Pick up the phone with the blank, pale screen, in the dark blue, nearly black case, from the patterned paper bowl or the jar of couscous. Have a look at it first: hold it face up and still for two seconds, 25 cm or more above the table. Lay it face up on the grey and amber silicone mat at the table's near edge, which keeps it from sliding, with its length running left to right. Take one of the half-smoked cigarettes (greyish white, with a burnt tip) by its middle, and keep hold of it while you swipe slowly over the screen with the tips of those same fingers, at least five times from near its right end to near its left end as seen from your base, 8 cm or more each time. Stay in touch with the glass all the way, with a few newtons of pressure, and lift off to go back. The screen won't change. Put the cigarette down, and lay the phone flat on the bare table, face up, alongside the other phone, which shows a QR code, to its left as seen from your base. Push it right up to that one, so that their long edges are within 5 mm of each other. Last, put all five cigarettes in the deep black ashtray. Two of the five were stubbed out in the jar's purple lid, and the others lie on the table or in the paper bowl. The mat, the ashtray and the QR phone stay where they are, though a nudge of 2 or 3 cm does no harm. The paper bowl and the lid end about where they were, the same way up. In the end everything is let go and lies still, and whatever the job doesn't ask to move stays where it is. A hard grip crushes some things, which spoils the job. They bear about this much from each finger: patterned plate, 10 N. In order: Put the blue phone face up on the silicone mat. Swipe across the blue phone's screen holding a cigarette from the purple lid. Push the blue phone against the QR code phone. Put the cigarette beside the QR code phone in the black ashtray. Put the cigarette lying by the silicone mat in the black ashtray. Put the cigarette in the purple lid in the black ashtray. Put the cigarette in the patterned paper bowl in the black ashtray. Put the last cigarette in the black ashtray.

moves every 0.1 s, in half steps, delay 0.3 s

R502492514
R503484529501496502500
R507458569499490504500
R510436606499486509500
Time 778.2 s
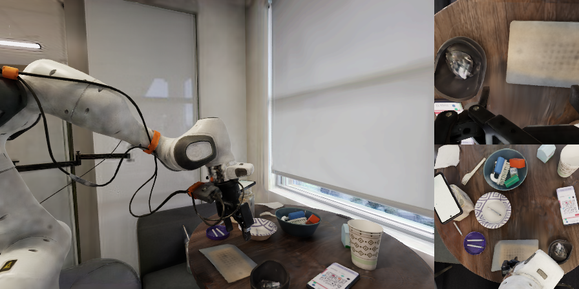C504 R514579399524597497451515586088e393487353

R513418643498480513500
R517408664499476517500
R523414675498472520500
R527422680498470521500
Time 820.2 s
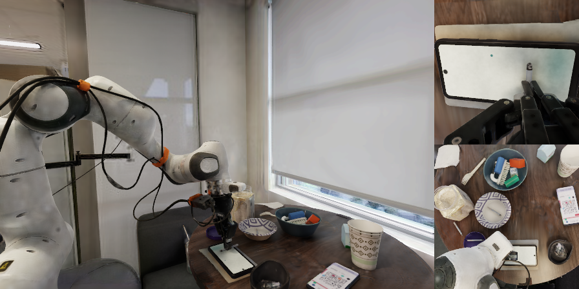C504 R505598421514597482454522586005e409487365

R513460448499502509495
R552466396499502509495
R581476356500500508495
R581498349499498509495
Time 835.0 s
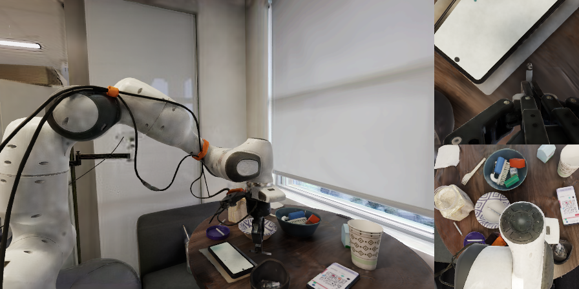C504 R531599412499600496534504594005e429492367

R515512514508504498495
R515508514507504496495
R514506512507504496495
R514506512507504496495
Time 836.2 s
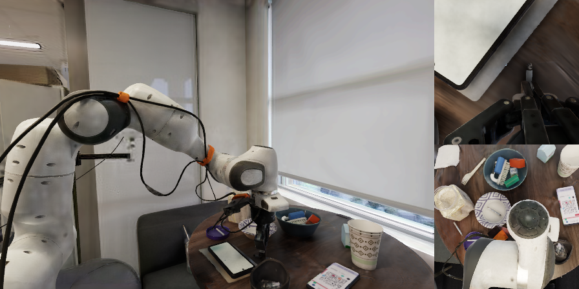C504 R534602414500600500539501592005e432493367

R500500500500498500515
R500500500500498500515
R500500500500498500514
hold
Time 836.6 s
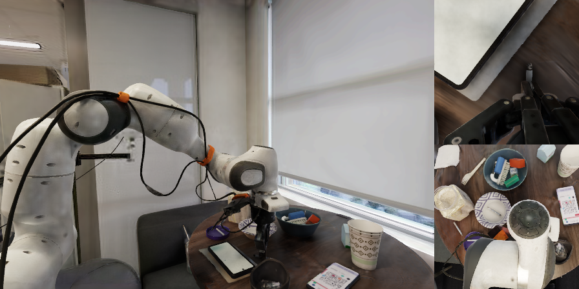C504 R534602414500600500539500592006e432493367

R499484498
R499466498
R467448496500520500500
R434432489500540500500
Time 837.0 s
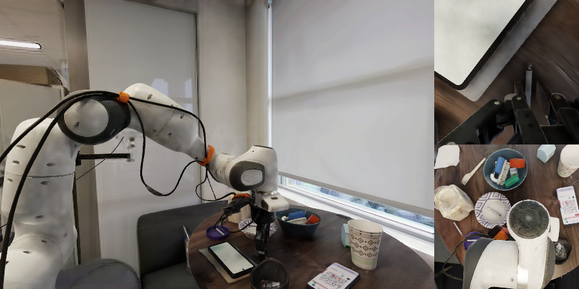C504 R534602414500600500539500592020e432493367

R392438481499572503540
R358450475497594503540
R345474473497596503540
R342492471497592503540
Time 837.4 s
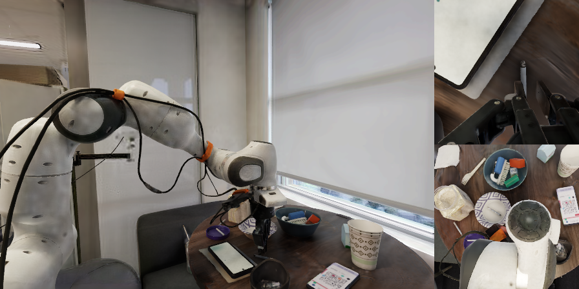C504 R533598415501600501549498587022e428492366

R379520475496564501540
R420542477498538501535
R455544485499520498525
R476540491500512500516
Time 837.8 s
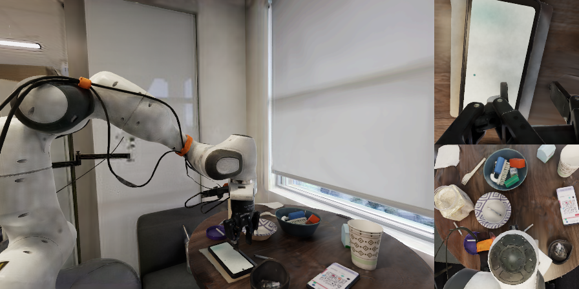C504 R513594413499600500584501555062e414488363

R484524495500508500507
R491512499500506500500
R494504500
R494502500
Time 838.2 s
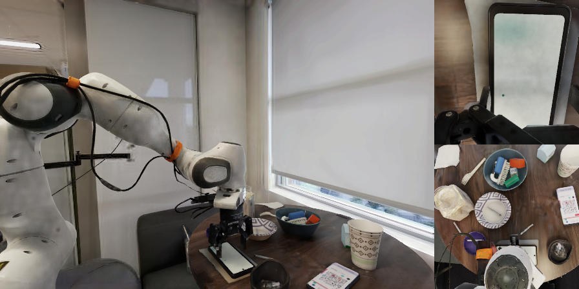C504 R509600411499600500587501550087e410487362

R494502500
R494502500
R494502500
R494502500
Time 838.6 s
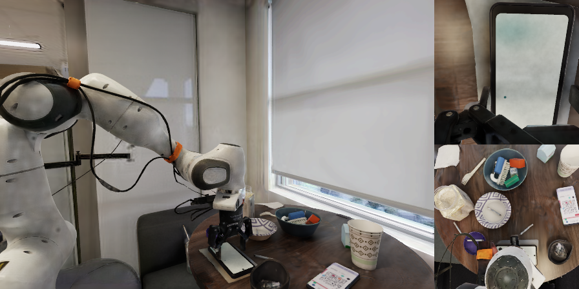C504 R508600411499600500587501549087e410487362

R496500499
hold
hold
hold
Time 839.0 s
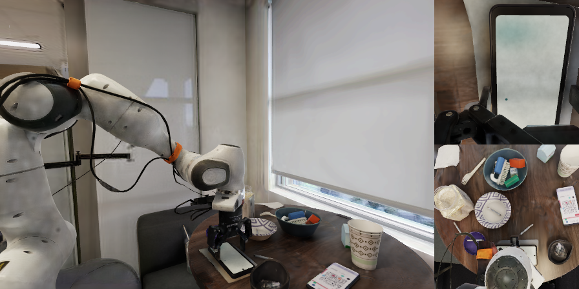C504 R508601411499600500588501548087e410487362

hold
hold
hold
hold
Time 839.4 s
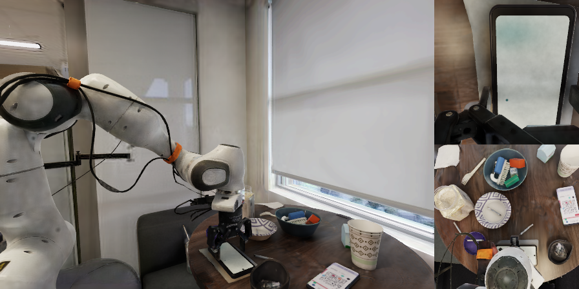C504 R508601411499600500588501547087e410487362

hold
hold
hold
hold
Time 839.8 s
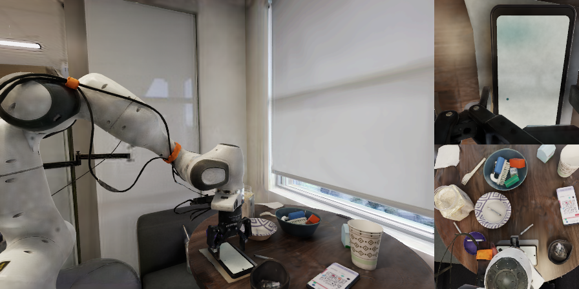C504 R508601411499600500588501547087e409487362

R500508500
R500514500
R500520500
R503524501
R503520501
R505514503
R506510505
R506510505
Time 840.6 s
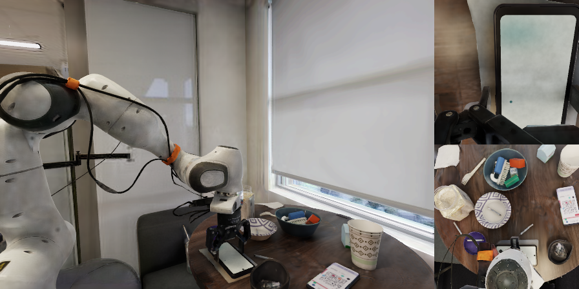C504 R507603410500600500588500547087e409487362

R506510505
R506510505
R505508503
R505506503
R505502503
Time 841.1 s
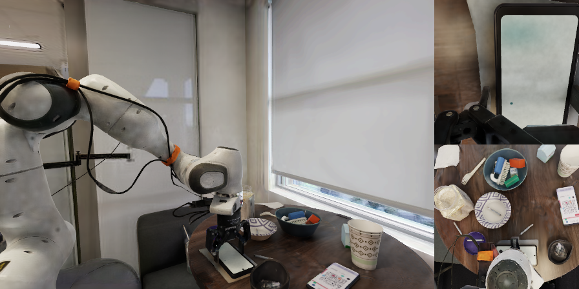C504 R507603410500600500588500547087e409487362

R505498503
R504496501
R504496501
R504496501
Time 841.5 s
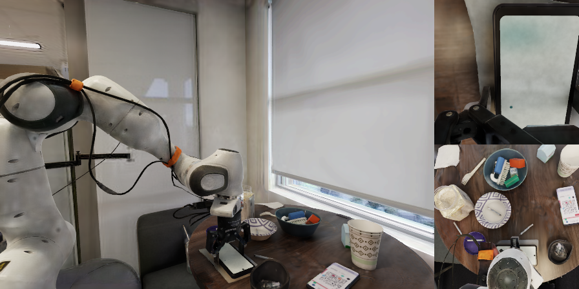C504 R507604411499600500588501547087e410487362

hold
hold
hold
hold
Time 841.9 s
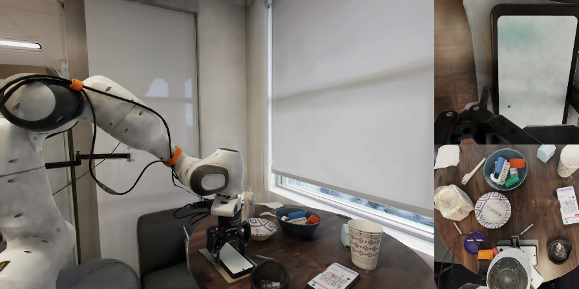C504 R508604411500600500588500547087e411487362

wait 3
R497498499500500500460
R497498499500500500460
R497498499500500500460
R497498499500500500460
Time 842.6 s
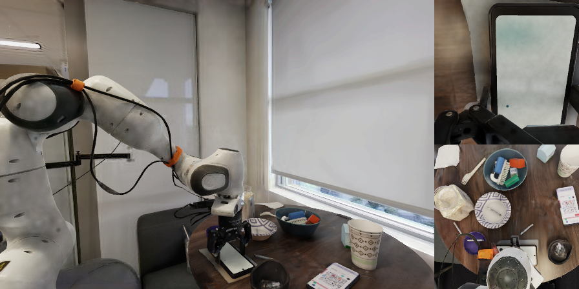C504 R508604411500600500588500548085e411487362

R497482499500500500460
R497466499500500500460
R527452506500482500490
R555438514500462500490
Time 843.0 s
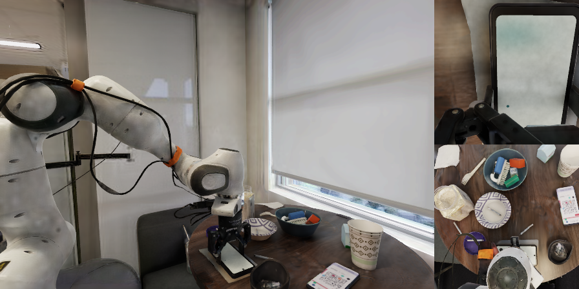C504 R508604411500600500588500548080e411487362

R588448519500432500490
R611468520501408502490
R624490514499394503490
R628504508499388504490
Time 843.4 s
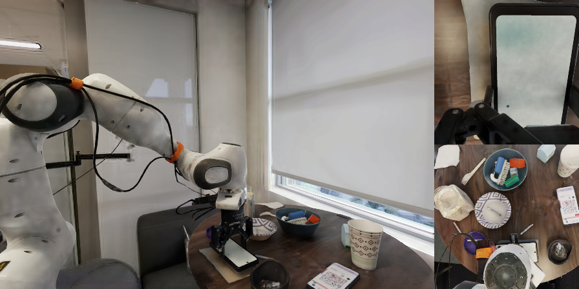C504 R513597413501600500580499560080e414488363

R628508500499386504490
R626504494499384504490
R626500486499382504490
R624496480499382503490
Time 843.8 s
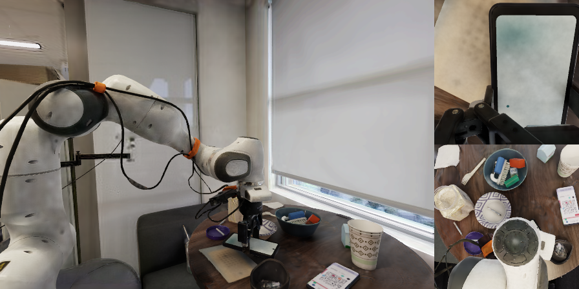C504 R529596415502600500538499593080e425491366

R625494472499384503490
R628494467499386503490
R611508468501408502490
R594524473501430502490
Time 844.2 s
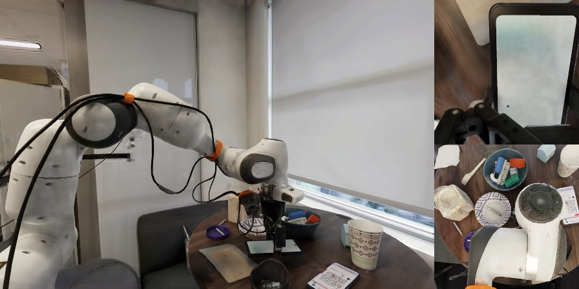C504 R546597412501600500480501598080e439497368

R560534485501458502490
R535534498501476502490
R518524505501486502490
R511514507502490499490
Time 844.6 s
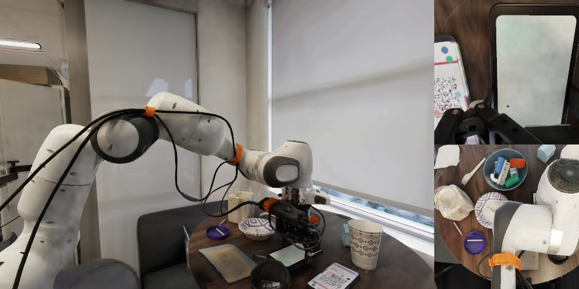C504 R559600407501600499447501585080e449502368

R510502505502492499490
R509498503502494499490
R509498501502494499490
R509498501502494499490
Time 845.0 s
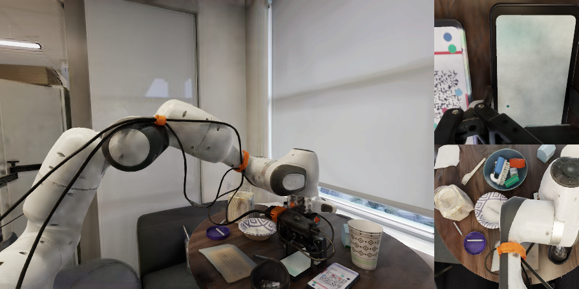C504 R561605406499600499442501582080e453506369

R507498502502494499490
R507498502502494499490
R506498500
R504498501
R504500499
hold
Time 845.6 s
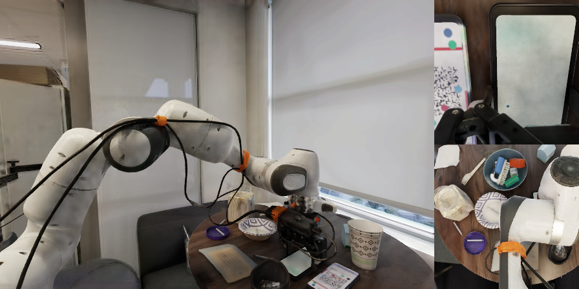C504 R562605407499600499440500580080e453506368

hold
hold
hold
R498498501500500500514
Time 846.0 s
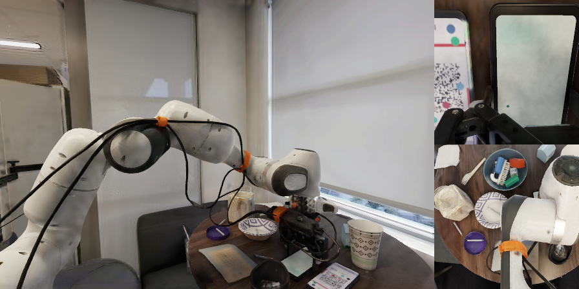C504 R562605407500600500440500580080e454506368

R498498501500500500507
R498500501500500500507
hold
R497500499494502495500
R497500499488502489500
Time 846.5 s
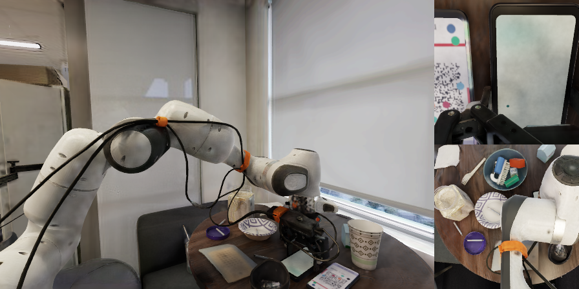C504 R562604407500600500440500580088e454506368

R497496499481502485500
R496494501478504482500
R492494502483504484500
R491494497488506487500
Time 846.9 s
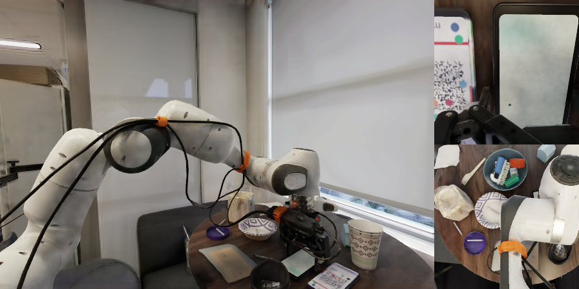C504 R563604406501600497439503579088e454506369

R494496487493506490500
R496496480495506491500
R499498477496506493500
R501498477498504492500
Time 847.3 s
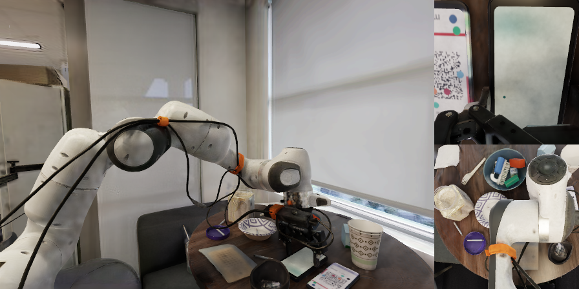C504 R563604408506599489439512578088e453506371

R501498477498504492500
R503498476498504494500
R504498474498504494500
R506500473498502494500
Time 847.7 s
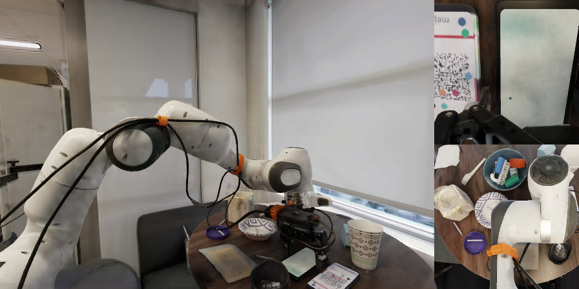C504 R565604406507599489440513579088e453506370

R507500475
R507500477
R505500482
R504500486
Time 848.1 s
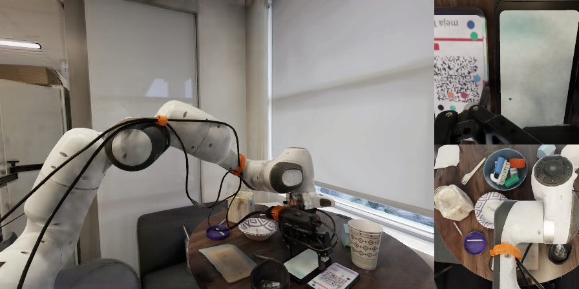C504 R566604403507599488441514579088e453506370

R503500489
R501500489
R501500489
R501500489
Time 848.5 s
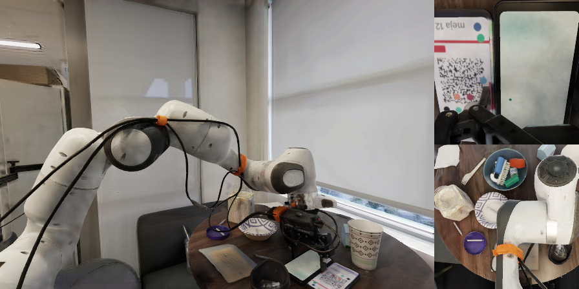C504 R566603402507599488441514580088e453506370

R499500490
R496500493
R494500495
R493498498
R494498500
